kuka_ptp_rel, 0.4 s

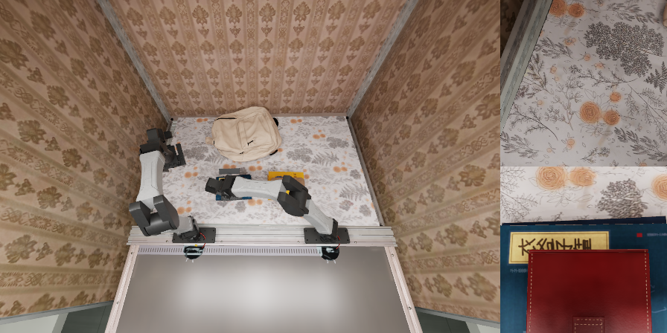R joints 73 130 107 -55 28 68, 181 130 39, 50 3 -87, 4 -100 -2, 49. L joints 17 79 72 -57 -1 -2, 274 390 167, 41 14 -90, 32 -95 0, 73. Camera -171 4 956, 50 4 -87, 1 -100 -4

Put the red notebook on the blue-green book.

R: PTP_REL {A1 -1.14, A2 -6.08, A3 -1.49, A4 -5.05, A5 -2.03, A6 -1.62}
R: GRIP(48.3)
L: GRIP(72.8)
